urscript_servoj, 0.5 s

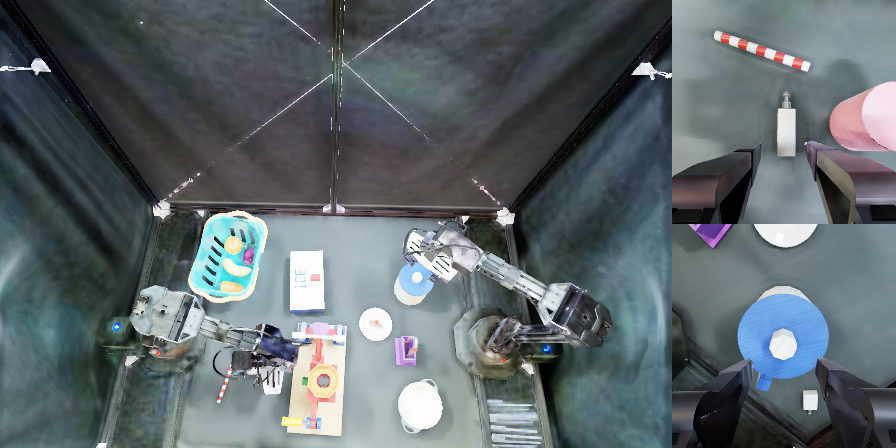R joints -37 -16 24 1 81 97, 161 -246 184, 0 0 -100, 69 72 0, 51. L joints -11 17 20 -10 80 166, -91 196 37, -6 48 -87, 99 11 -1, 34. Camera -229 5 1247, 44 -1 -90, 2 -100 2
servoj([-0.6534, -0.2711, 0.4157, 0.0132, 1.4099, 1.6896]) # right
rq_move(42) # right
servoj([-0.1888, 0.2986, 0.3549, -0.1716, 1.4026, 2.8949]) # left
rq_move(114) # left

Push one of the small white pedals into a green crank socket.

rq_move(40) # right
servoj([-0.2029, 0.3014, 0.4228, -0.1821, 1.3405, 2.9051]) # left
rq_move(109) # left
